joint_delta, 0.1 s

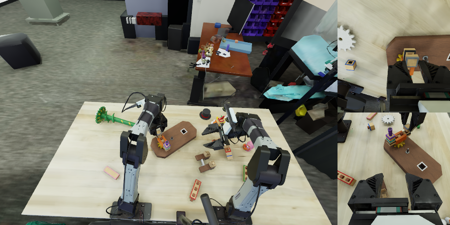R joints -7 107 89 -84 -59 -105, 331 -123 164, -1 87 -50, 100 1 0, 58. L joints -14 124 120 -88 1 -49, 398 143 115, -2 -2 -100, 57 -82 1, 30. Camera -58 76 865, 63 1 -78, 4 -100 2

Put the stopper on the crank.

R500500500500500500499 L499507496501497499470
